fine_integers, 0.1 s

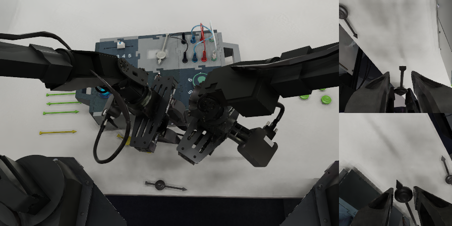R 120 -12 113, 2 5 -100, -82 58 1, 23. L 134 39 110, -14 -47 -87, 96 -29 0, 27. Camera -105 6 706, 44 9 -90, 3 -100 -8
12027,-1201,11292,-14272,27529,512,2293,13416,3894,10969,22301,16534,-5817,2740

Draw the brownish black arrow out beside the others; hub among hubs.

12022,-1213,11276,-14269,27538,504,1970,13450,3505,10950,22246,16614,-5770,2120
